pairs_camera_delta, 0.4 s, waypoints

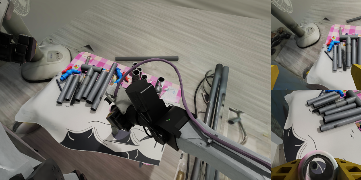R -66 69 572, -66 -1 75, 56 -68 48, 39. L -326 -130 439, -16 -33 93, 94 24 25, 94. Camera 701, 0 -56 -83

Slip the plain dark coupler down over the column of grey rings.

R: position x=-8 y=+9 z=+1 rotation rx=+0.8 ry=-1.7 rz=-2.0 grip=-7 | L: position x=+0 y=+0 z=+0
